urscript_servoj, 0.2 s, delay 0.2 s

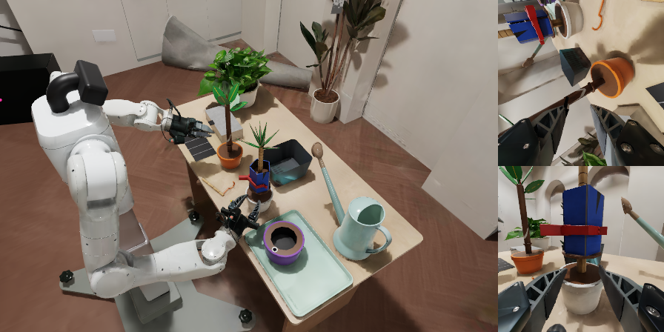R joints -109 -69 96 -90 23 -18 39, 427 -196 91, 82 57 0, 57 -82 0, 50. L joints 111 -42 -76 -132 76 3 -29, 407 129 177, 84 -36 -41, -18 52 -83, 33. Camera 83 -829 1082, 31 59 -74, 89 -46 0
servoj([-1.8992, -1.2036, 1.6725, -1.5697, 0.3936, -0.3150, 0.6752]) # right
rq_move(100) # right
servoj([1.9292, -0.7337, -1.3208, -2.3117, 1.3346, 0.0489, -0.5070]) # left
rq_move(152) # left

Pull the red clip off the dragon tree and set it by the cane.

rq_move(104) # right
servoj([1.6514, -0.7727, -1.0782, -2.3045, 1.5176, -0.1178, -0.7043]) # left
rq_move(160) # left
